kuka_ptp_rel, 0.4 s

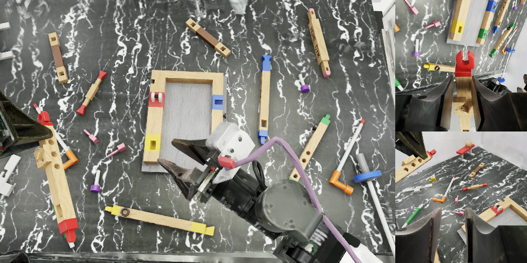R joints 55 60 36 24 -2 5, 214 11 281, 55 84 0, 83 -55 -8, 31. L joints 10 67 71 -64 34 -28, 245 236 255, 49 -48 -72, 28 -70 66, 20. Camera 61 -27 803, 34 0 -94, 4 -100 2

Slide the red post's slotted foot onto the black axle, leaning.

R: PTP_REL {A1 0.71, A2 1.06, A3 -4.93, A4 8.42, A5 -4.22, A6 -14.60}
R: GRIP(29.9)
L: PTP_REL {A1 -6.42, A2 5.54, A3 -4.49, A4 15.63, A5 9.40, A6 -16.65}
L: GRIP(6.6)
